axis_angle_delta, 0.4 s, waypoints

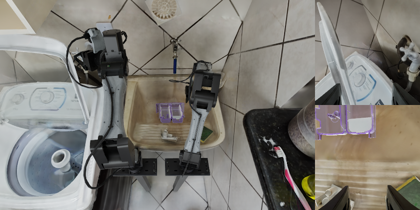R 370 -175 -320, -16 20 -97, -9 -98 -18, 40. L 317 292 82, 41 89 -18, 81 -45 -38, 53. Camera -186 -6 511, 54 2 -84, 0 -100 -3

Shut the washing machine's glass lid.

right position: 6.4 0.9 -11.8; rotation: 0.06 -0.99 -0.11 4.2; gripper: 4.0
left position: -2.0 5.7 1.7; rotation: 0.14 -0.82 0.56 13.1; gripper: 4.5
